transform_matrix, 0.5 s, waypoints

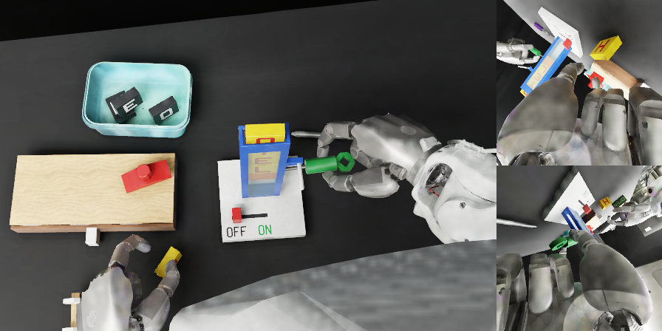R 415 -96 111, 5 61 -79, -100 8 0, 15, tips -42 -84 194, -42 -110 196, -24 -79 96, -4 -83 91, 16 -88 80. L 331 162 73, 54 -50 -67, 68 73 0, 32, tips -45 74 197, -44 114 197, -25 76 99, -5 79 94, 14 82 84. Camera 191 54 871, 31 -5 -95, -17 -99 0
right matrix: -0.064 -0.996 0.054 0.415 -0.789 0.084 0.608 -0.096 -0.610 -0.004 -0.792 0.111; gripper: 0.015; thumb: -0.042 -0.084 0.194; index: -0.042 -0.110 0.196; middle: -0.024 -0.079 0.096; ring: -0.004 -0.083 0.091; little: 0.016 -0.088 0.080
left matrix: -0.490 0.680 0.545 0.331 0.457 0.733 -0.504 0.162 -0.742 0.002 -0.670 0.073; gripper: 0.032; thumb: -0.045 0.074 0.197; index: -0.044 0.114 0.197; middle: -0.025 0.076 0.099; ring: -0.005 0.079 0.094; little: 0.014 0.082 0.084

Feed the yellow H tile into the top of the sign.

right matrix: -0.065 -0.996 0.055 0.415 -0.790 0.085 0.608 -0.096 -0.610 -0.004 -0.792 0.111; gripper: 0.010; thumb: -0.042 -0.083 0.194; index: -0.042 -0.109 0.196
left matrix: -0.518 0.654 0.551 0.317 0.447 0.756 -0.478 0.165 -0.729 -0.002 -0.684 0.060; gripper: 0.034; index: -0.044 0.113 0.197
